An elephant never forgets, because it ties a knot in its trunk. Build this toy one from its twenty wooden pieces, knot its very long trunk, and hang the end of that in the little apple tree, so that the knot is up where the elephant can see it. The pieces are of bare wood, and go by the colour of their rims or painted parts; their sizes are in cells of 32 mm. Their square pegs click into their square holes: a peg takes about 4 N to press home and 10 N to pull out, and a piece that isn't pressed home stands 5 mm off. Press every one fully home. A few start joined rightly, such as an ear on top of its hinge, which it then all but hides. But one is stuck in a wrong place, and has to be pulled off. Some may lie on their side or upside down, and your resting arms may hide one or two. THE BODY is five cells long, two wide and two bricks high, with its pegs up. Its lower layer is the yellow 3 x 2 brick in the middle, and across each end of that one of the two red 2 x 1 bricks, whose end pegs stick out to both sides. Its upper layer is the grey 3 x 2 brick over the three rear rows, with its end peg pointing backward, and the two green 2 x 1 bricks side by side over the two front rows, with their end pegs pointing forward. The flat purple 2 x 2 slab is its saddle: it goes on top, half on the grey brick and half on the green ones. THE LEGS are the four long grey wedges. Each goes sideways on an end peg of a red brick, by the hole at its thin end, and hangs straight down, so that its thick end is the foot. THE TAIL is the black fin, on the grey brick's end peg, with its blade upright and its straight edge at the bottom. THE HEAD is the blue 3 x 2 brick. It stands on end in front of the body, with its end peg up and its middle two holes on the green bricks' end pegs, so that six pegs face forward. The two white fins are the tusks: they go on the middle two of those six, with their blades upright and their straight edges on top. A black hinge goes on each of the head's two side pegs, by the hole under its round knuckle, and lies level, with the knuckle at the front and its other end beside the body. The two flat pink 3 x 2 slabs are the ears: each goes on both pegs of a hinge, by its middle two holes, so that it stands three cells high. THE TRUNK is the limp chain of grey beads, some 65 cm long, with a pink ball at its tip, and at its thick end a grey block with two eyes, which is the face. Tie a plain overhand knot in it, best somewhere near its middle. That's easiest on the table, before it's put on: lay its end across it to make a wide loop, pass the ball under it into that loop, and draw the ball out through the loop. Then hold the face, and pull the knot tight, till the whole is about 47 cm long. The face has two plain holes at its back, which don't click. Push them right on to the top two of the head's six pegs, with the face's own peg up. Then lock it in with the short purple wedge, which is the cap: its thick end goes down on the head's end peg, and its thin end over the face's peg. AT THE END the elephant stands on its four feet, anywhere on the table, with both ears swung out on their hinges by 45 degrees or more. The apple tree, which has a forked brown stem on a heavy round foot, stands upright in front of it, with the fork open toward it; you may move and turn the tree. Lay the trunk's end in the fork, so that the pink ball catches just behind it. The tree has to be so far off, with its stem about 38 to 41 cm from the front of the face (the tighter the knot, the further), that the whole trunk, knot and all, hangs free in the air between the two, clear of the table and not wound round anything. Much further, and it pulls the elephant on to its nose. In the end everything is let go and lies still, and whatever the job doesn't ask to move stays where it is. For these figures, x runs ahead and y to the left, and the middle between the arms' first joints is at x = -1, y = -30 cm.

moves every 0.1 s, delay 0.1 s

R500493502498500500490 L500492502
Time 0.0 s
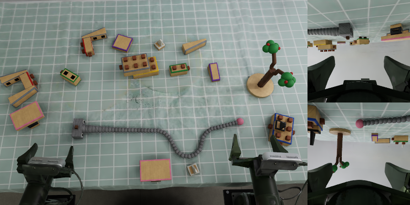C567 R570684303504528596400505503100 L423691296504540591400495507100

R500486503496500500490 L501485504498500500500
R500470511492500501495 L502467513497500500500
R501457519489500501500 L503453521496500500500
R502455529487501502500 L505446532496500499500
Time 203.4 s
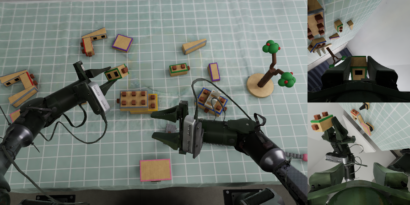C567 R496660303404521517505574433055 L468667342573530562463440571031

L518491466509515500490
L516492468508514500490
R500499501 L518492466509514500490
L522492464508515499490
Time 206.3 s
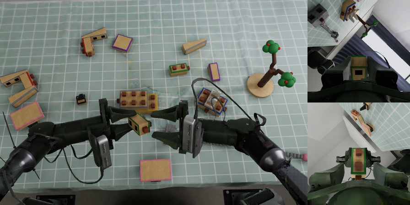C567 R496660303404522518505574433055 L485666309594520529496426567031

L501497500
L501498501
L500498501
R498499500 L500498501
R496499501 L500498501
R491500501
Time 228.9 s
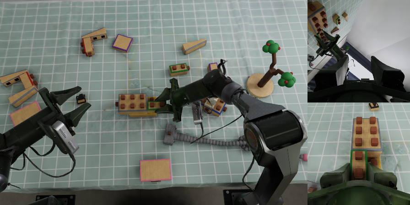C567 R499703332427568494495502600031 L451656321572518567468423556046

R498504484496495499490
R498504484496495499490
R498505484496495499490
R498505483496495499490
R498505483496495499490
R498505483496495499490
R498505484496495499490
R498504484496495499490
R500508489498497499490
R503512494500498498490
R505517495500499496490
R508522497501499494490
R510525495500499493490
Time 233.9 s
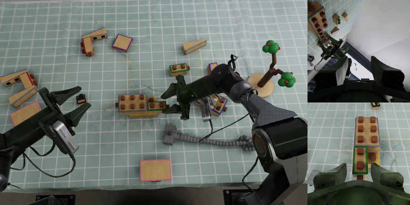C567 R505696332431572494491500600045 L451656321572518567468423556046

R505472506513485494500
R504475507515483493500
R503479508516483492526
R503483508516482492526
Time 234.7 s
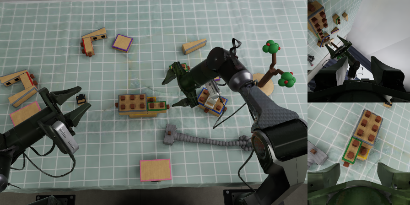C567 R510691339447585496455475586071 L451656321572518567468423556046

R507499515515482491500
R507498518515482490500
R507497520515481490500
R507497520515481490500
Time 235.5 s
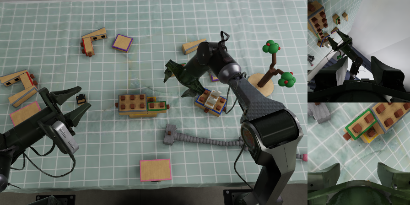C567 R514697348466594503421470554071 L451656321572518567468423556046

R507493523515481490500
R507492524515481490500
R506491524514482489500
R506490525514482489500
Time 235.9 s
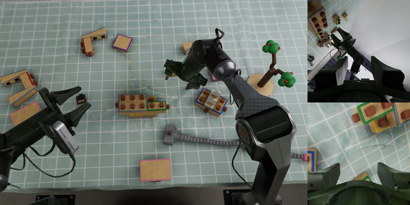C567 R517699355475596509409474532071 L451656321572518567468423556046

R505489525514482489500
R505489525514481489500
R505488525513482489500
R504487523512484490500
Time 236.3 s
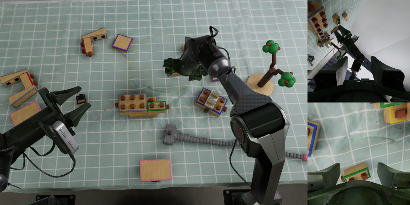C567 R519700362484597517402483510071 L451656321572518567468423556046

R503486519510488492500
R502485517509490493500
R501485515508491494500
R501485515508491495500
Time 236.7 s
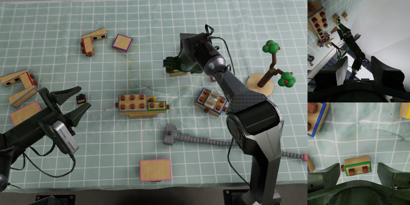C567 R520700366491597522400492494071 L451656321572518567468423556046

R501485514508492495500
R500485512507494497500
R499485511506495497500
R499484511506495497500
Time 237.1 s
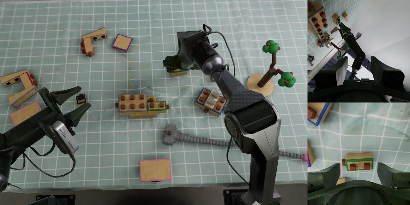C567 R520700369494596526401498485071 L451656321572518567468423556046

R499484509506496498500
R499485507505498499500
R499485506504499500500
R499485505504499501500
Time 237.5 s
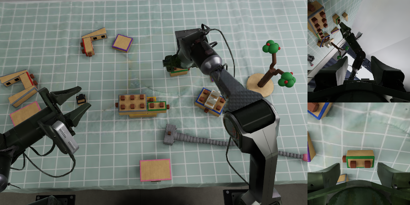C567 R520700370495596528402500482071 L451656321572518567468423556046

R499486505503500501500
R499486505503500501500
R498486504503500501500
R498485504503500501500
R498485504503500501500
R499485504503500501500
R499486504503500501500
R498486503503500501500
R498486503503500501500
R498486503503500501500
R499486504503500501500
R499485504503500501500
R499486503503500501500
R499487503
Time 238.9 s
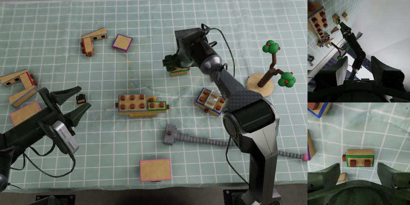C567 R520700371495596528402501481071 L451656321572518567468423556046

R499487503
R499487503
R499487502
R499487502
R499487503
R499487503
R499487503
R499487502
R499487502
R499488502
R499488502
R499488502
R499489502
R500489502
R500490501
R500492501
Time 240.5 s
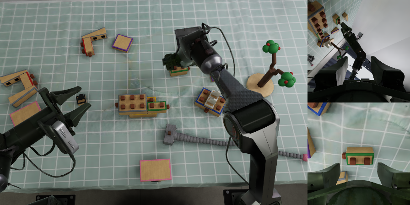C567 R520699371495595529402500481071 L451656321572518567468423556046

R500493501
R500493501
R500493501
R500493501
R500493500
R500493500
R500494500
R500495500
R500496500
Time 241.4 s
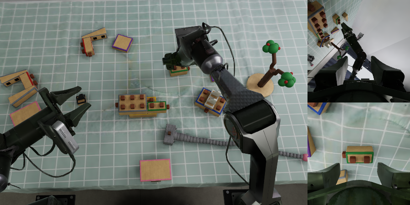C567 R520698372494595530402500481071 L451656321572518567468423556046

R500496500
R500496500
R500496500
R501496500
R501496500
R501497500
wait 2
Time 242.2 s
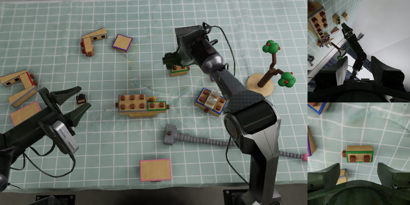C567 R520697372494595531402500481071 L451656321572518567468423556046

R500502501
R499507502
R499513503
R499517504
R499521504
R499521502
R500521501
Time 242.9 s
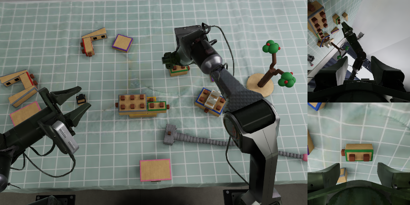C567 R519698373494595532402500481071 L451656321572518567468423556046

R501521501
R501521501
R501520500
R500518499
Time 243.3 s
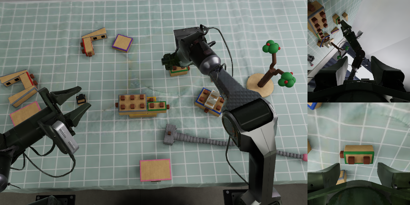C567 R519701374494595532402500481071 L451656321572518567468423556046

R500517499
R501515499
R501514499
R501513498
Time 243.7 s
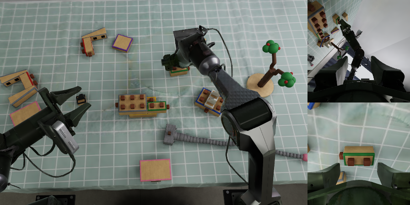C567 R519703374494595532402500481071 L451656321572518567468423556046

R501513498
R501512498
R501512498
R501512498
R501512498
R501512498
R501512498
R501510499
R501506499
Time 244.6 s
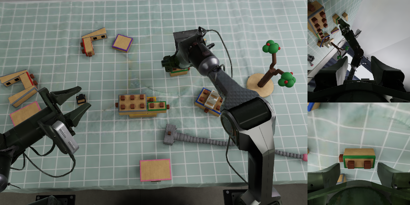C567 R519705374494595531402500481071 L451656321572518567468423556046

R500503500
hold
hold
R500501500500501500460
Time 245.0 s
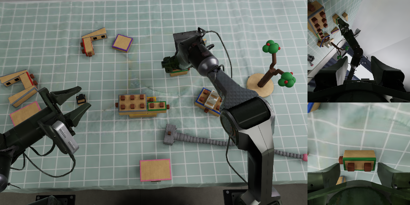C567 R519706373494595531402500481071 L451656321572518567468423556046

R500501500500501500460
R500501500500500500460
R500501500500500500460
R500501500500500500460
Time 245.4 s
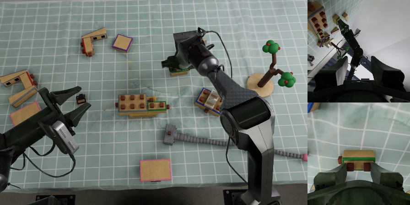C567 R519706374494595531402500481045 L451656321572518567468423556046

R500501500500500500460
R500497500
R500494499
R500483498
R499471497
R490462487500502500490
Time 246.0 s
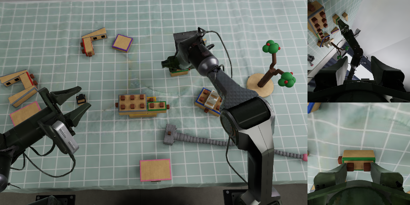C567 R520705373495596529402501481045 L451656321572518567468423556046

R481457479501503501490
R474464471501504501490
R473473467501504501490
R476481465500505501490
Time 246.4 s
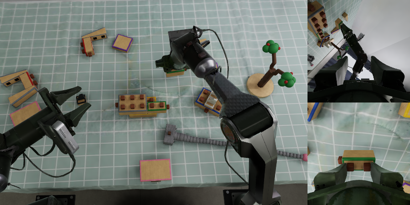C567 R513695366496595530401501484045 L451656321572518567468423556046

R479485463499506500490
R481486463500506500490
R484486466500505500490
R490488474500504500490
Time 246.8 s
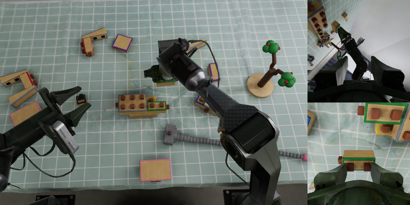C567 R505692353497595530401501489045 L451656321572518567468423556046

R493491478500504500490
R496493481501504500490
R496494482501503500490
R496494485
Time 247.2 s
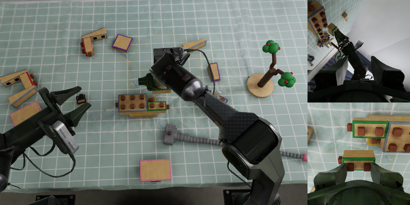C567 R502691346499595530400501493045 L451656321572518567468423556046

R497493491
R499496495
R500499498
R500501499
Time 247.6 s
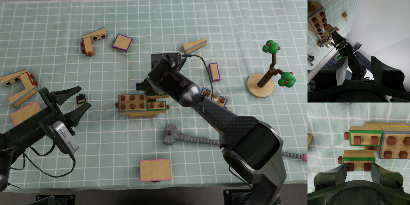C567 R501692344499595530400502493045 L451656321572518567468423556046

R499501499
R499500500
R500501500
hold
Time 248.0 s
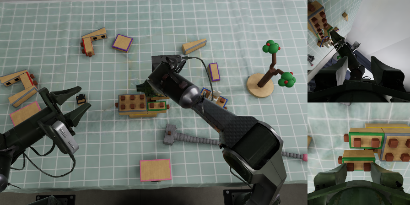C567 R502694344499595531400501493045 L451656321572518567468423556046

R500498500
R500496500
R500496500
R500496500
R500496500
R500496500
R500496500
R500496500
R500496500
R500496500
R500496500
R500497500
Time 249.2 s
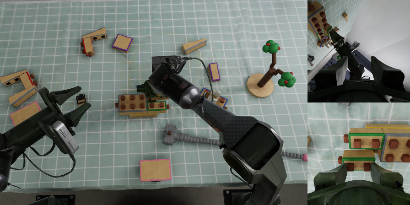C567 R502694344499595531400501493045 L451656321572518567468423556046

R500498500
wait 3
R499500499
R498500498
R496500496
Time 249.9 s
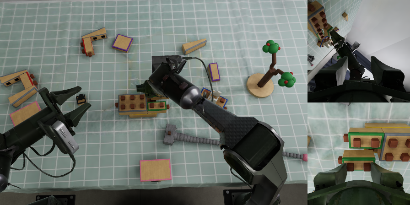C567 R501693343499595531400501493045 L451656321572518567468423556046

R495501495
R494501494
R494502494
R495502494
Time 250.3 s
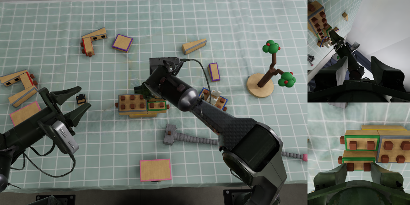C567 R499694342498595532400500493045 L451656321572518567468423556046

R497502496
R499501498
hold
hold
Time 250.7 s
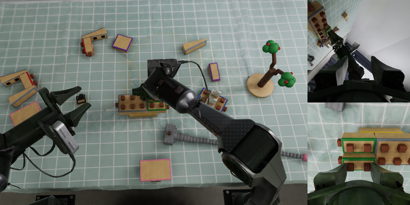C567 R498694341498595532400500493045 L451656321572518567468423556046

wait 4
R500502499
R500503499
R500505499
R500508499
R501509499499501500490
R501510499499501499490
R501508499
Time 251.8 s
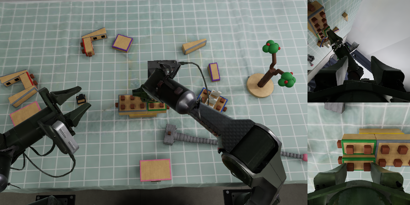C567 R499695340499595532400501494045 L451656321572518567468423556046

R501507499
R501507499
R501507499
R501507500
R500507500
R500506500
R500506500
R500506500
R500506500
R500506500
R500506500
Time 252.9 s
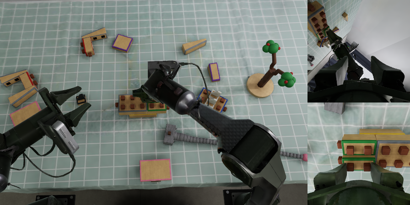C567 R499695340499595532400501494045 L451656321572518567468423556046

R501505500
R501502500
hold
hold
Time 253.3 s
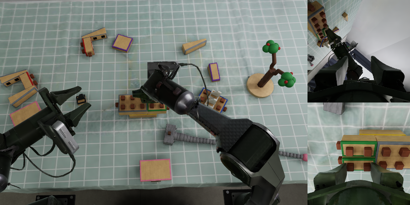C567 R499696340499595531400501494045 L451656321572518567468423556046

R501506498499500499490
R502511497498500499490
R504516495497501497490
R506521493495501496490
R508524490494501495490
R510526489493501494490
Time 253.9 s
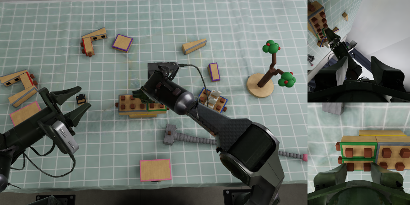C567 R499697340500595531400501495045 L451656321572518567468423556046

R511526487492501494490
R511526487492501493490
R511528487492501493490
R511530486491501493490
R513532485490501492490
R512531485490501492490
R513533484490501492490
R514535483489501492490
R514534483489501492490
R513534483489501492490
R513534483490501492490
R513534483490501491490
R513534483489501492490
R513534483489501492490
R514534483489501492490
R513534483490501491490
R509524488493500494490
R505514493496500497490
R503508496498501498490
R501503498499501500490
R502505496498500499514 L497497506500498499540
R503506496498500498513 L495494513501496499540
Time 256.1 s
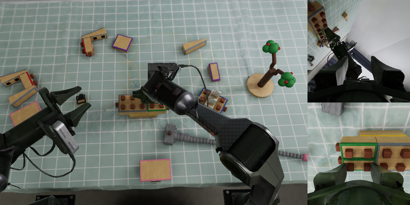C567 R499698340500595531400501496045 L451656321572518567468423555053

R503505496498500498510 L490488525502492499529
R501502497 L485485535503489498510
R501502496 L485485537503489498500
R501497495 L484485538503489498500
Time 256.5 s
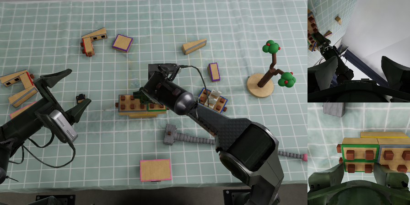C567 R499698340500595530400502496056 L447652331566515574461423551089

R501492494 L484485538502488498500
R500488493 L484485540502488497500
R500488494 L489490528501491498500
R501481495 L488491528501491498500
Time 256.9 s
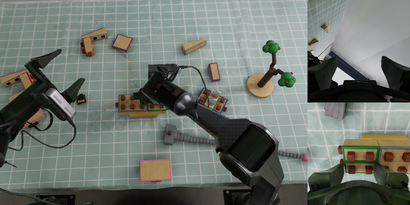C567 R500698338502596529400504495056 L442648343557512581453423544089

R500472496501501502500 L487490532501490498500
R500466495 L485489538501488497500
R499471496 L489492527500491498500
R506476503501503502500 L489493528500491497500
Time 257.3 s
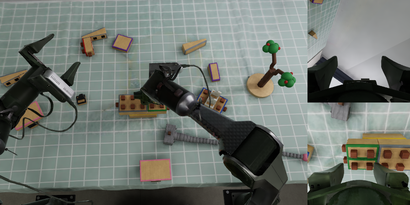C567 R501693337503596529400504497056 L438646352549510586447425539089

R514479508501506502500 L488494533499490497500
R519478512501507502500 L485493539499487496500
R515481511501506502500 L489495528499490497500
R520484514502507502500 L490498527498490497500
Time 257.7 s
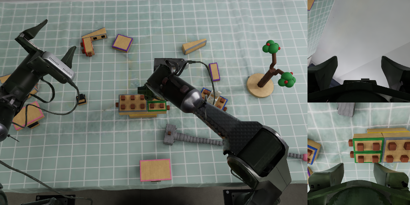C567 R505689340505596529400504503056 L432644364538509592439428532089

R527486518502509502500 L490500531497490496500
R535486523502512502500 L489501538496488495500
R527488517502509502500 L491500527497491496500
R527488516502509502500 L493503526496491496500
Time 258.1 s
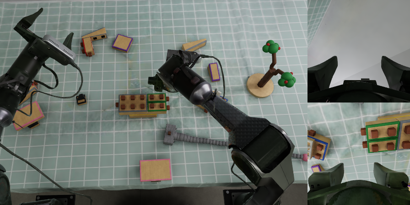C567 R513688345507595529401504512056 L429645373529510595433431528089

R531487517502510502500 L495506528495491495500
R537487519502512502500 L495508533493489494500
R528487515502509502500 L496506523495492496500
R528487513503509502500 L498510522494492496500
